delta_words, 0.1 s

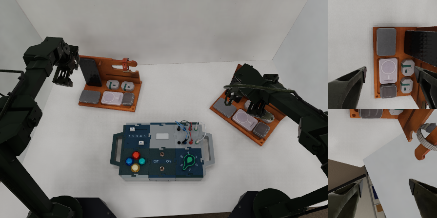R 366 637 325, 69 71 -14, 46 -27 85, 68. L -355 651 477, -15 97 18, 14 -16 98, 67. Camera 871, -2 89 46, 100 2 0

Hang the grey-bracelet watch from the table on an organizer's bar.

R left 2 near 11 tipnear 1 open 1 L open 1
